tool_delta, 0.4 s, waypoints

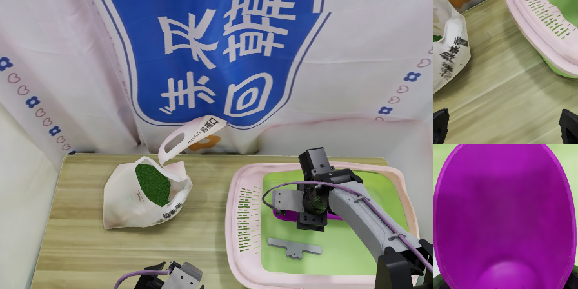R 230 876 248, -2 100 6, 10 -6 99, 66. L -77 749 68, 26 69 68, 86 14 -48, 89. Camera 943, 0 89 46, 100 0 0

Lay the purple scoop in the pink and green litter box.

R496483523506498499459 L499500500500500500501
